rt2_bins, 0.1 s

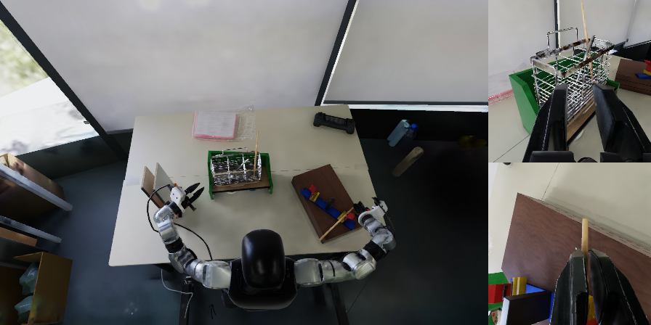R 272 -413 102, 76 3 -65, -54 -54 -65, 4. L 317 215 248, 68 -73 -1, -73 -68 2, 21. Camera -99 42 1175, 49 0 -87, -3 -100 -2

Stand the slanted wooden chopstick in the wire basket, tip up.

0 130 130 139 128 126 129 255 128 128 128 128 128 128 188
